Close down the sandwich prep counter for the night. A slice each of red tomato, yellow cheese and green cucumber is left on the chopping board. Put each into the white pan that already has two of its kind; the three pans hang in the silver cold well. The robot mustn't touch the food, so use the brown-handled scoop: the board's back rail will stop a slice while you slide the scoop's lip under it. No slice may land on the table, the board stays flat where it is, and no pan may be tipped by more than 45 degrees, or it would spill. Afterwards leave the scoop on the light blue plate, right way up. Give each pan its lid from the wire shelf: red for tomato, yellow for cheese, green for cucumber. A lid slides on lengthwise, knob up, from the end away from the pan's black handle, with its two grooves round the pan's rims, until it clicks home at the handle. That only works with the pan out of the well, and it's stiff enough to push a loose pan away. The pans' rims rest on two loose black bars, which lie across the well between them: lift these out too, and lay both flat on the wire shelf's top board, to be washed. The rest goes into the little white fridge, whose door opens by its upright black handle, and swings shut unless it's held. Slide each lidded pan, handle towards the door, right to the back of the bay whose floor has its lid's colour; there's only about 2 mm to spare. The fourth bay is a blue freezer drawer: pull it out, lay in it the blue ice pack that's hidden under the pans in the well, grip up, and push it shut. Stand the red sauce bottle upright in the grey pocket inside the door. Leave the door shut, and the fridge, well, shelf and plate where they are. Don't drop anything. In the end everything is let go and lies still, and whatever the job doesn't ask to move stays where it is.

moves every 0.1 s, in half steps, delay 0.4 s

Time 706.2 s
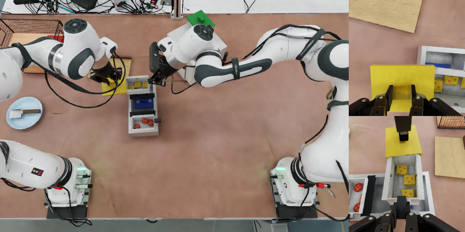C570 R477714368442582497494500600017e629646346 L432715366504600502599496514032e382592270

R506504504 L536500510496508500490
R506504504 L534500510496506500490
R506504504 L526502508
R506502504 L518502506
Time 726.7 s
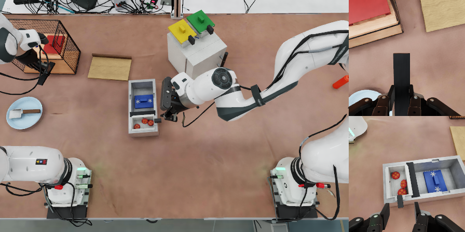C570 R490714331444583505503496600044e634620331 L351713378500600500596500471026e373592273

R482504490496496504500 L418504574500478498490
R486502492 L434508590500482498490
R486502490 L446510600500486496490
R488502490 L458512608500490496490
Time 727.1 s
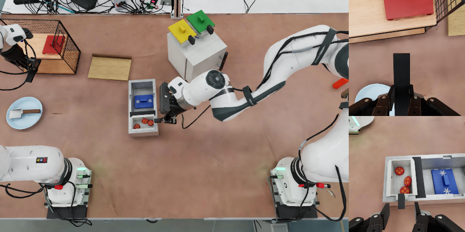C570 R487724330444583498495499600044e630628337 L337711382499600500599501485026e371593279

R492504492 L466514612500494496490
R496506496 L470516614
R498504498 L474516616
L478516616
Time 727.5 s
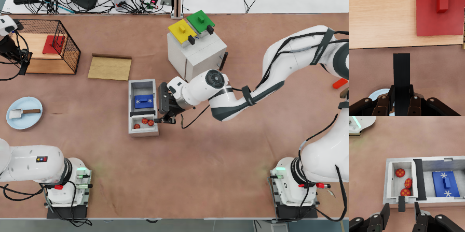C570 R486724330443582497494499600044e630630338 L327710392498600500600502493026e370595289

L480518618
L482518614500502494490
L482520604500502494490
L482520590502502494490
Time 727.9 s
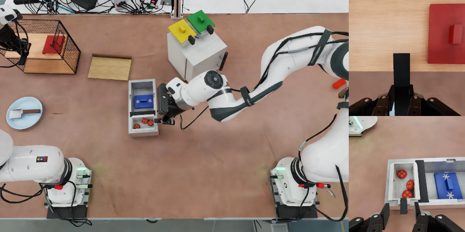C570 R485725329443582496493500600044e629631338 L323711406497600500600503496026e369599302

L486532570502502492490
L492538550502502492490
L496542536502504492490
L498540528502504492490
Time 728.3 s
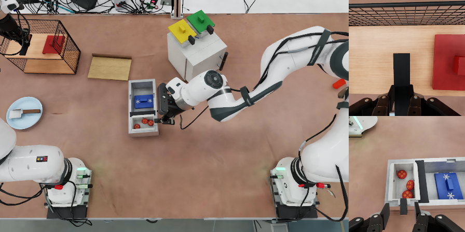C570 R485725329443582496493500600044e629631339 L321711419496600499600504497026e368605314

L500536524504504492490
L500534522504504492490
L498532522506504492490
L498534522506504492490
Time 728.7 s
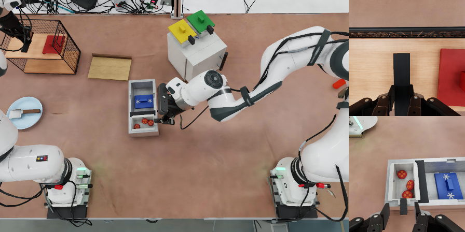C570 R485725329443582496493500600044e629631339 L319715424496600498600504497026e367610320

L498532522508504492490
L498528524508504494490
L498524522508504494490
L500520520506504494490
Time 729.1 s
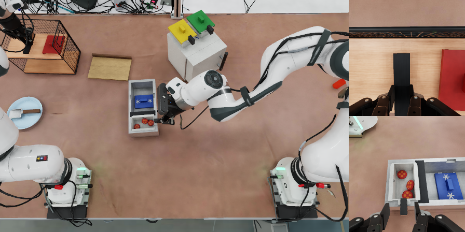C570 R485725329443582496493500600044e629631339 L319717424497600496600503497026e367611322

L500518520506504494490
L500518520506504494490
L498518520506504494490
L498516518506504494490
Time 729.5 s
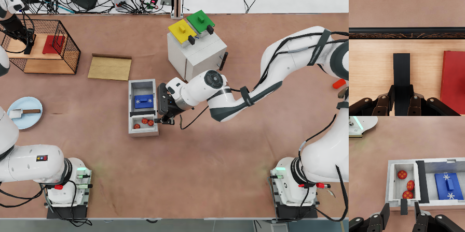C570 R485724329443582496493500600044e629631339 L319719425497600497600503497026e367612322

L496512512
L498506508
L500500504
L502496502
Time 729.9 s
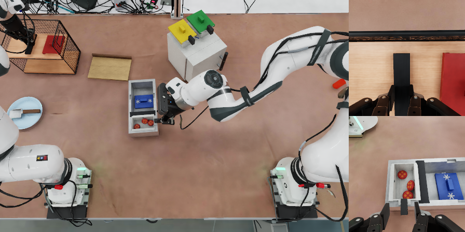C570 R485724329443582496493500600044e629631339 L320720426498600498600502496026e366612323

L502494500
L502496498
L502498496
L502498496
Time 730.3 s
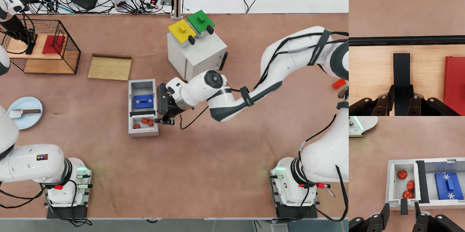C570 R485724329443582496493500600044e629631339 L319722427500600500600500495026e366613324

L502500496
L502500496
L502500496
L502500496
L502500496
L502500496
L502500494
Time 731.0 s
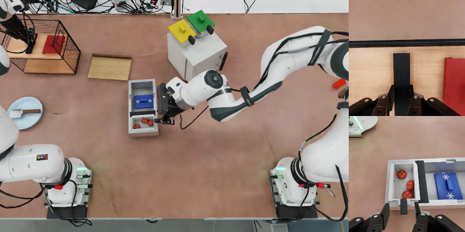C570 R485724329443582496493500600044e629631338 L319721428500600500600500495026e366613324

L502500494498498500522
L502500496498498500522
L502498496500498500522
L500498496500498500513
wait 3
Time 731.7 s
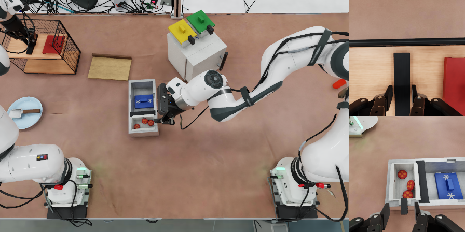C570 R485724329443582496493500600044e629631338 L319721428500600500600500495041e366613324

hold
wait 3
L500472500
L500442500
L500416502
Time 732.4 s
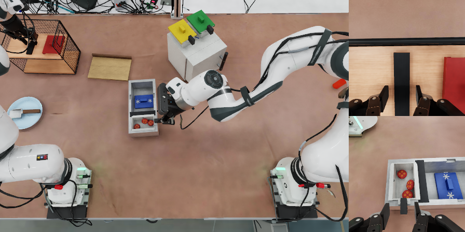C570 R485724329443582496493500600044e629631338 L319721427500600500600500496048e366613323

L498398504
L504406504498488502500
L510422506496474502500
L518454506494460502500
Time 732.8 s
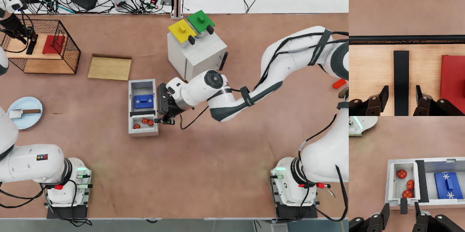C570 R485725329443582496493500600044e629631338 L320718427501600500600499496048e366612322

L522478508494454502500
L524496510494450502500
L524500510494448502500
L526500510494446500500
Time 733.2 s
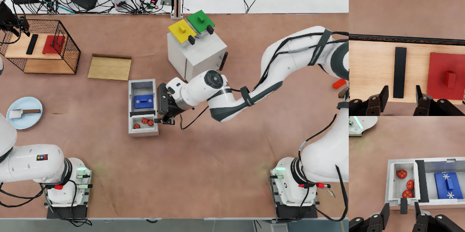C570 R485725329443582496493500600044e629631338 L322703426503600500600497505048e367608318

L526498510496446500500
L526496510496446500500
L526496510496448500500
L528496510496448498500
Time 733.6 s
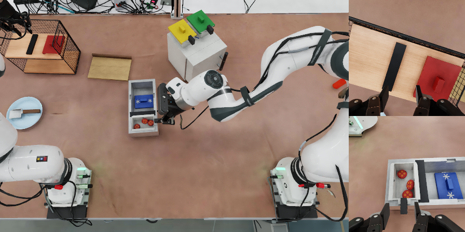C570 R485725329443582496493500600044e629631338 L327702425503600498595498531048e368608317

L530494508496446498500
L530494508496446498500
L530492506496446498500
L530492506496446498500
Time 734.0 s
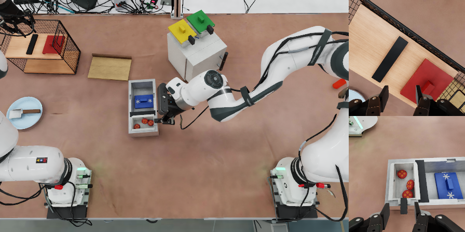C570 R485725329443582496493500600044e629631338 L331701425505600497582498557048e370608318

L530492504496446498500
L532494504496446498500
L532496502496448498500
L530498500496450498505
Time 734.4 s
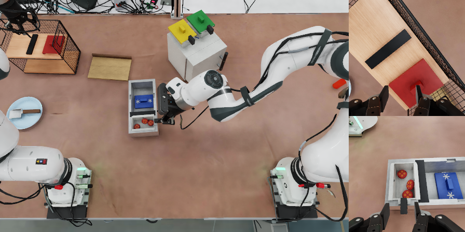C570 R485725329443582496493500600044e629631338 L337701426508600497562498578048e371608318

L528498498496456498505
L522498498498462500500
L520498500498466500500
L520498502500468500500
